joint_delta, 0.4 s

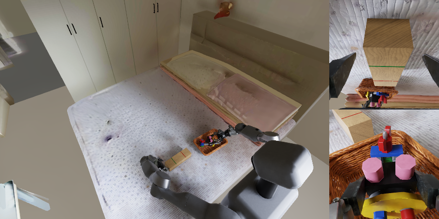R joints -22 37 -38 36 56 28 -64, 536 -372 91, 42 75 -51, 88 -48 1, 64. L joints -21 -69 108 -45 113 14 -50, 583 116 87, -1 -58 -82, 100 0 -1, 87. Camera 41 520 1495, 56 -40 -73, -58 -81 0

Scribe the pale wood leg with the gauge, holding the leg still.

R499499500502499500502518 L500500500500500500500501
